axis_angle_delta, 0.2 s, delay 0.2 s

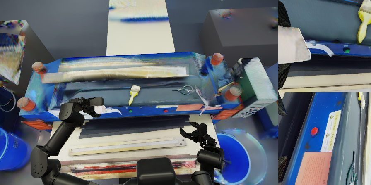R 396 -277 303, 72 39 -58, 43 -90 -8, 81. L 515 315 399, 22 -30 -93, -97 -7 -21, 72. Camera 78 48 1450, 46 -1 -89, -5 -100 -1

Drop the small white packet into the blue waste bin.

right position: 0.6 2.4 -0.1; rotation: 0.41 0.13 0.90 4.3; gripper: 7.4
left position: -2.1 -4.6 0.3; rotation: -0.79 -0.62 0.06 6.3; gripper: 5.1
